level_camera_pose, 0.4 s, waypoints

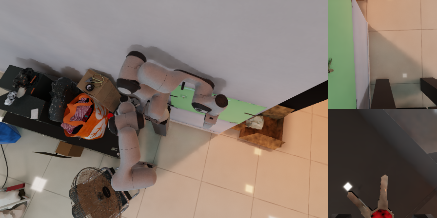R -327 1543 473, 0 100 -1, 87 1 49, 51. L 279 1066 287, -1 100 1, -29 1 -96, 78. Camera 1561, 0 96 29, 100 0 0
R418886368500600499587501549051 L570767322499600501471501404078

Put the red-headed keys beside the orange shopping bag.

R418887369500600500587500549051
